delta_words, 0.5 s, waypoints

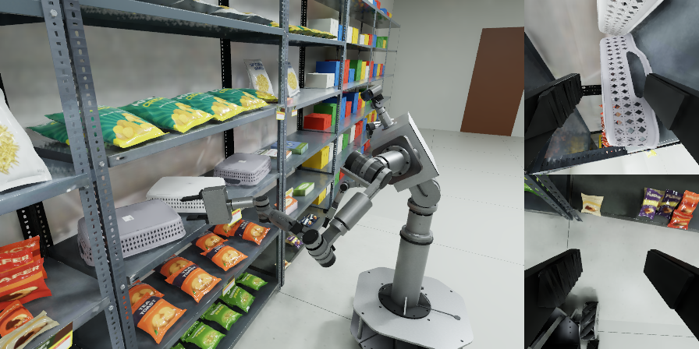R 434 1039 1892, -29 95 15, 39 -3 92, 72. L -289 547 1110, -98 17 11, 17 99 -1, 72. Base. Head 26 32. Camera 615, 0 34 94, 100 0 0

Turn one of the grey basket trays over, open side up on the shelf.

R right 0 tipaway 0 L left 21 down 14 away 6 tipaway 0 B500500500 E500500
